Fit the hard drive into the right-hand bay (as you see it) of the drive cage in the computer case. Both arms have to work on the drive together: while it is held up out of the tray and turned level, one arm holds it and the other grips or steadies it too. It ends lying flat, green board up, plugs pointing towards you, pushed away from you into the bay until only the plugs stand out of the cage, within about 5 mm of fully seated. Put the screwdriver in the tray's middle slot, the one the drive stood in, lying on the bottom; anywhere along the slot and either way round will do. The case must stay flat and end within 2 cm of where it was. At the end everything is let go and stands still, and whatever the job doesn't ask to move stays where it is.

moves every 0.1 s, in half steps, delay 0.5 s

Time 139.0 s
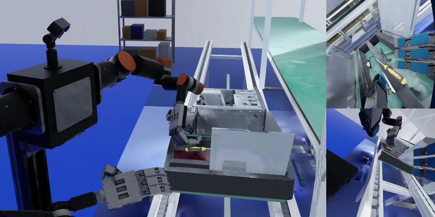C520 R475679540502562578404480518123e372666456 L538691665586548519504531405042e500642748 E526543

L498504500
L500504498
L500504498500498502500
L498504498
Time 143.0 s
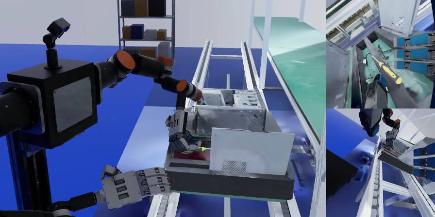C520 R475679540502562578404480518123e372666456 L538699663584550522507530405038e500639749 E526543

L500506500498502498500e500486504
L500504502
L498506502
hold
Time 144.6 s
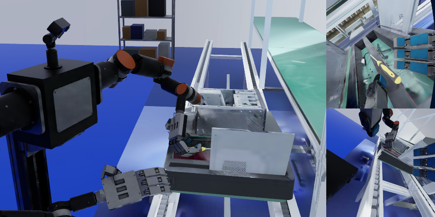C520 R475679540502562578404480519123e372666456 L538702663585549520506529404038e499638750 E526543

L500502500
L500504500
L500506500
L500506500
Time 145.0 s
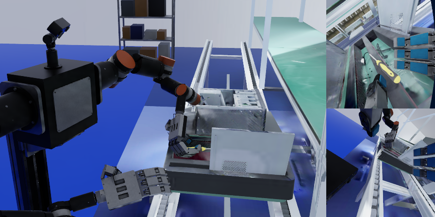C520 R475679540502562578404480519123e372666456 L538704663584550520506529404038e499638750 E526543

L500506500
L500504500
L500504500
L500506500
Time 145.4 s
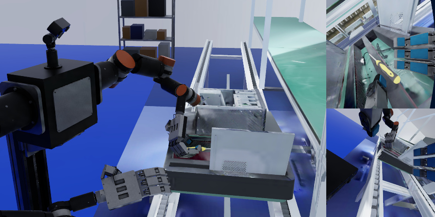C520 R475679540502562578404480519123e372666456 L538704663584549520506529404038e499638749 E526543

L500506500
L500506500
L500504500
L500504500
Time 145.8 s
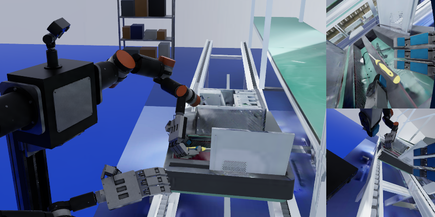C520 R475679540502562578404480519123e372666456 L538705663584549520506529404038e499638749 E526543

L500504500
L498506500e502492500
L500506500e502490500
L500504502
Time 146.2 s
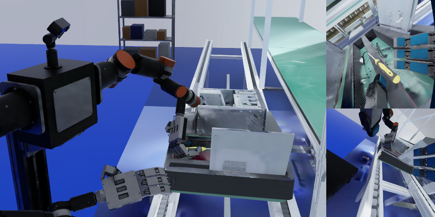C520 R475679540502562578404480519123e372666456 L538706663584549520506529404038e499639749 E526543

L500504500
L500504500
L500504500
L500506500
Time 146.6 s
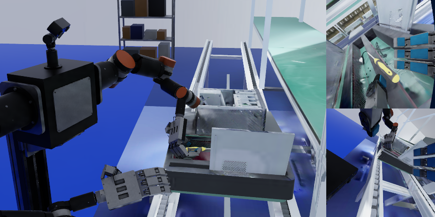C520 R475679540502562578404480519123e372666456 L538707663584549520506529404038e499638749 E526543

L500506500
L500504500
L500504500
L500506500
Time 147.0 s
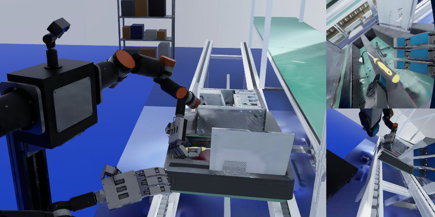C520 R475679540502562578404480519123e372666456 L538708663585549520506529404038e499638749 E526543

L500506500
hold
hold
hold
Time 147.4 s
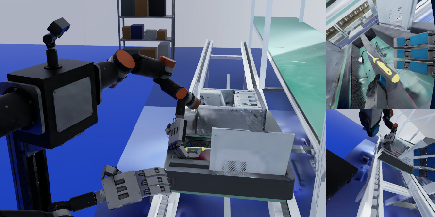C520 R475679540502562578404480519123e372666456 L538709663584549520506529404038e499639749 E526543

hold
L500500500500500500492
L500502500500500500492
L500502500500500500496
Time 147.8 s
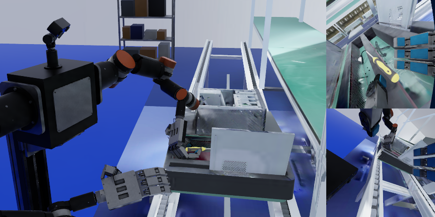C520 R475679540502562578404480519123e372666456 L538710663584549520506529404038e499639749 E526543

hold
L500500500500500500493
hold
hold
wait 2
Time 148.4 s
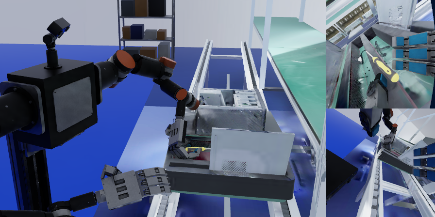C520 R475679540502562578404480519123e372666456 L538710663584549520506529404022e499639749 E526543

hold
L500500500500500500495
L500500500500500500495
hold
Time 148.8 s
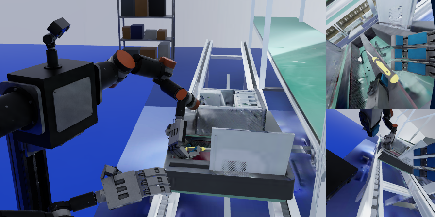C520 R475679540502562578404480519123e372666456 L538710663584549520506529404018e499639749 E526543

hold
hold
hold
hold
hold
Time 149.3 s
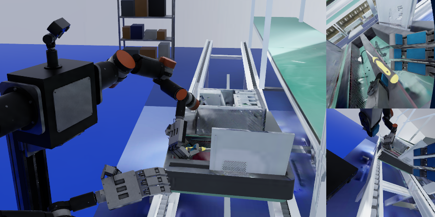C520 R475679540502562578404480519123e372666456 L538710663584549520506529404014e499639749 E526543

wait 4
L500496500
L500492500
L500482500
L500474500
L500468498
L502466496
L502480498
L502494500
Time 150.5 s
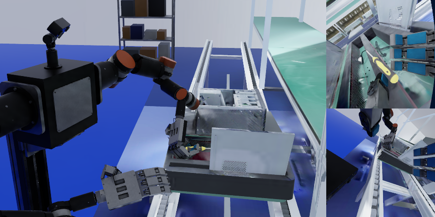C520 R475679540502562578404480519123e372666456 L537708663584550520506529404014e500638749 E526543

hold
hold
L490498500 B504500500
L480498500 B509502500
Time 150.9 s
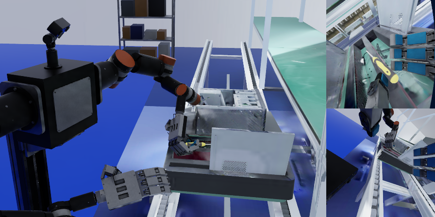C520 R475679540502562578404480519123e372666456 L537703662584549520506529404014e500636749 E526543

L478500502 B513504500
L478500504 B517505500
L476500504 B519506500
L476500502 B520506500
L478500502 B520507500
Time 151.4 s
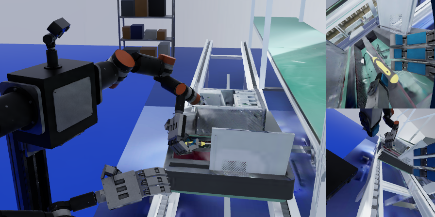C520 R475679540502562578404480519123e373666456 L535702662584550520506529404014e501635750 E526543

L478500502 B520507500
L476500502 B520507500
L476500502 B520507500
L478500502 B520507500
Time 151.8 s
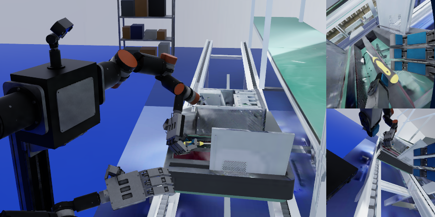C520 R479679540502562578404480519123e376666456 L535702662584550520506529404014e503634752 E526543

L478500504 B520507500
L486500502 B516505500
B511503500
B506501500
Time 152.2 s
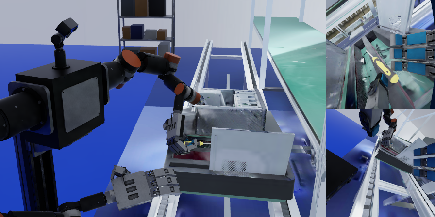C520 R484679540502562578404480519123e381666456 L535702662584549520506529404014e507633753 E526543

hold
hold
hold
L500500498500502500500
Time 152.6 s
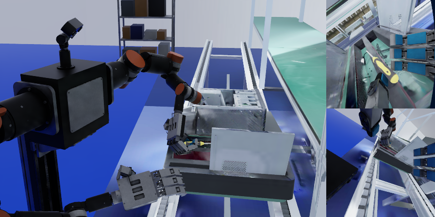C520 R489679539502562578404480519123e385666455 L536702663584549520506529404014e510633754 E526543

L500500496
L500498496500504500500
L500498496
L500498496502504502500
L500498494e508486492
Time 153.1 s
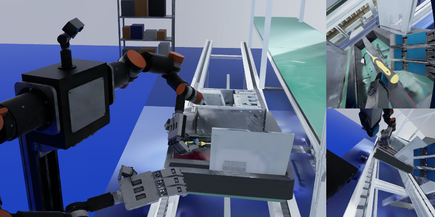C520 R489679539502562578404480519123e386666455 L537702662585549520506529404014e511633753 E526543

L500498494500504500500e508482494
L500498496
L500498496500504500500
L500498494
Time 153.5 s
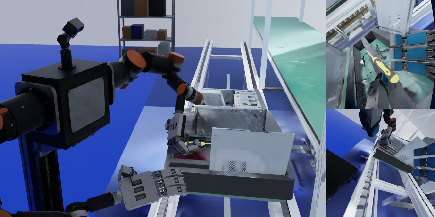C520 R489679539502562578404480519123e386666455 L536702662585550518503530405014e512633753 E526543

L500498494500504500500
L500498494500506500500
L500498496
L500498496500504500500e506488494
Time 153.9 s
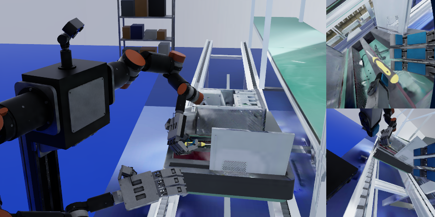C520 R489679539502562578404480519123e386666455 L536702660585550516500530405014e513631751 E526543

L500498496e506488494
L500498496500504502500
L500498494
L500498494502504502500
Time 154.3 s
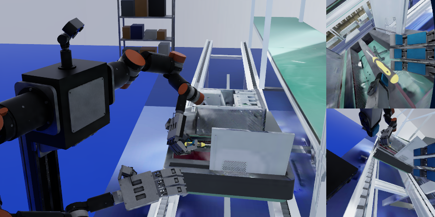C520 R489679539502562578404480519123e386666455 L536702659586550513497530405014e514631750 E526543

L500498494
L500498494500504500500
L500498496500506500500
L500498494500506502500
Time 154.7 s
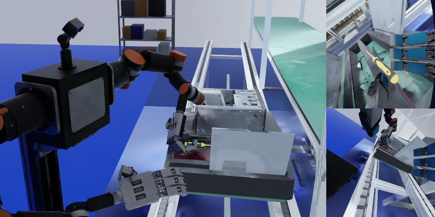C520 R489679539502562578404480519123e386666455 L536701659585551511494530405014e515630749 E526543

L500498494
L498498494500504502500
L498498496
L500498496500504500500
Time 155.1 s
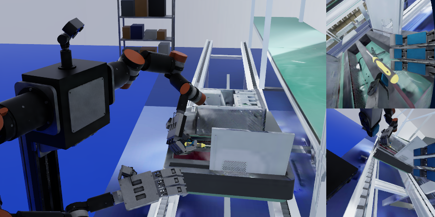C520 R489679539502562578404480519123e386666455 L536701658585551509491531405014e516631748 E526543

L500500496
L500500494500504502500
L500500494500504504500
L500500494500504506500
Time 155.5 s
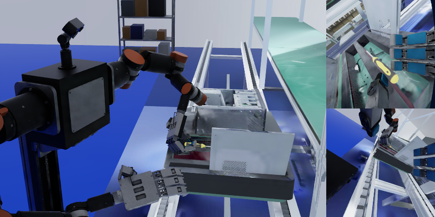C520 R489679539502562578404480518123e386666455 L536701657585553507489531405014e516631747 E526543

L498500496500504506500
L498498496500504504500
L500500494500504504500
L500500494500504504500
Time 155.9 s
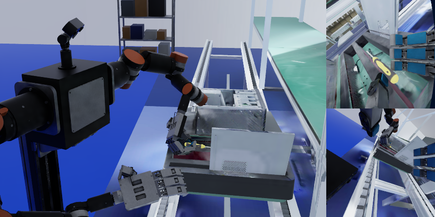C520 R489679539502562578404480518123e386666455 L536701656584554505486531406014e517632746 E526543

L498500494500504504500
L500500494500504504500
L500500496500504504500
L498500496500504504500
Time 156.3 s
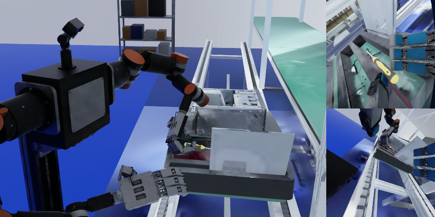C520 R489679539502562578404480518123e386666455 L535701655582557502482530406014e518633744 E526543

L498500494502504504500
L500498494500504504500e504516486
L500498494500504504500e502518488
L498502494500504506500
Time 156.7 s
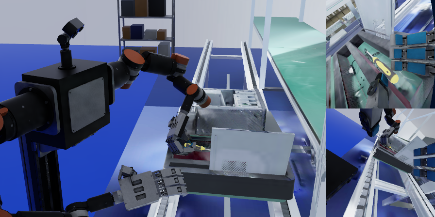C520 R489679539502562578404480518123e386666455 L535701654580560500478530407014e518634742 E526543

L498500494500506506500
L498500496500504506500
L500500496
L500502496500502504500
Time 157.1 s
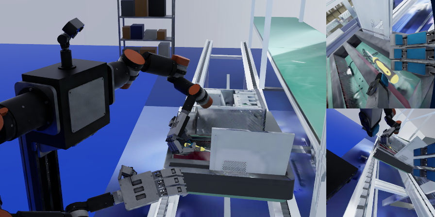C520 R489679539502562578404480518123e386666455 L535701653578562499475530408014e519635740 E526543

L498502496502504508500
L498502494502504508500
L500502494500504508500
L500502496500502508500
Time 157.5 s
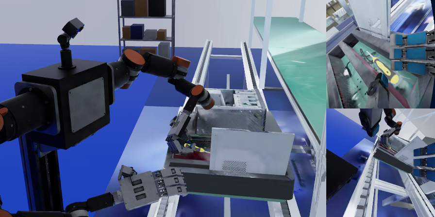C520 R489679539502562578404480518123e386666455 L535702652576565497471529409014e520637738 E526543

L500500496500502506500
L498502496500502508500
L498504498500500510500
L500504498500500510500
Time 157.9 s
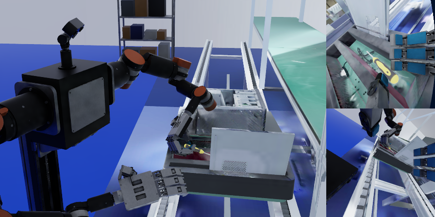C520 R489679539502562578404480518123e386666455 L534702652572570496467528410014e521638735 E526543

L500504498502500510500
L498502498502500508500
L500500498500502506500e500516488
L500502498500502508500e500516486
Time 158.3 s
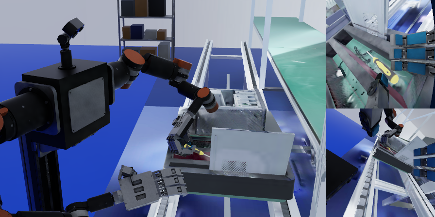C520 R489679539502562578404480518123e386666455 L534703651567575496465526410014e522639732 E526543

L498504498500500510500
L498504498500500508500
L500504498500500508500
L500504498502500510500
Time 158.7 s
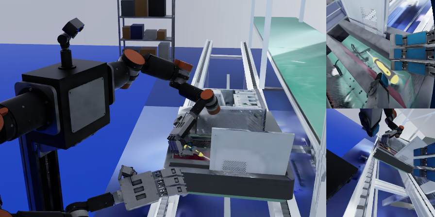C520 R489679539502562578404480518123e386666455 L534704651563578496463525411014e522640729 E526543

L500502498502500508500
L500502498500500506500
L498504498500500508500
L498504498500500508500
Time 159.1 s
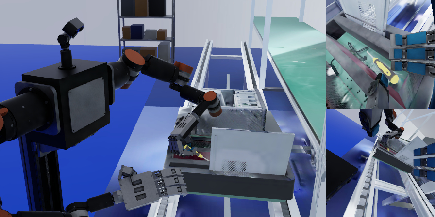C520 R489679539502562578404480518123e386666455 L534705651556583497461523411014e523643726 E526543

L500502498500500508500
L500504500500500508500
L500504498500500508500
hold
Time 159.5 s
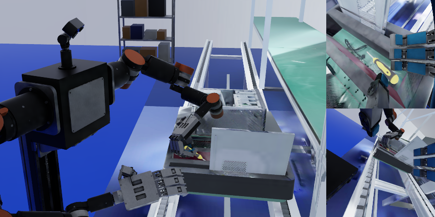C520 R489679539502562578404480518123e386666455 L534706651552585498460522411014e523643723 E526543

L500500498500500506500
L500502500500498508500
L500504498500498506500
L498504498500500506500
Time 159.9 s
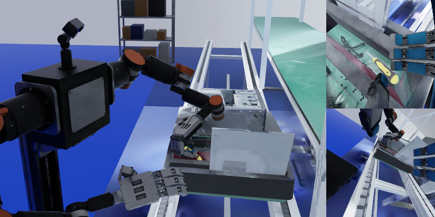C520 R489679539502562578404480518123e386666455 L534707651547588499459520411014e523644720 E526543

L498504498500500506500
L500504500500500506500
L500502500500500508500
L500502498500498506500
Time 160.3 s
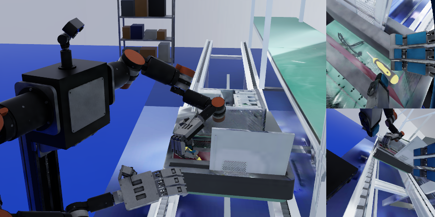C520 R489679539502562578404480518123e386666455 L534708651543590500459519411014e524645717 E526543

L500502498500498504500
L500504500500500504500
L500504498498500504500
L500502498498500504500
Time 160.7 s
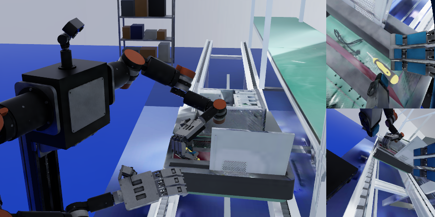C520 R489679539502562578404480518123e386666455 L533709651538593500459517410014e524646714 E526543

L500502500500500506500
hold
L500502498e496510496
L500504500e496510496
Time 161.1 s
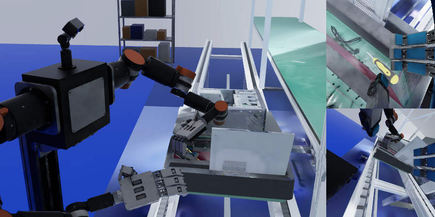C520 R489679539502562578404480518123e386666455 L534709651535594501459516410014e524646711 E526543

L498504498498498502500
L500504500
hold
hold
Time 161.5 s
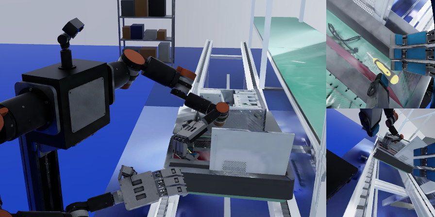C520 R489679539502562578404480518123e386666455 L534710652533594501459515410014e524646709 E526543

hold
hold
L498500500
L498500502500502500500
